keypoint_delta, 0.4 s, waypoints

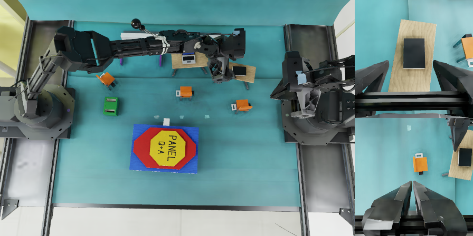R 274 647 213, -48 88 1, 2 0 100, 0. L 197 775 357, 70 71 -6, -6 -2 -100, 63. Camera 869, 0 97 22, 100 0 0

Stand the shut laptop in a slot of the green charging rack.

R500500500500500500500500500 L503503498497502503498501494
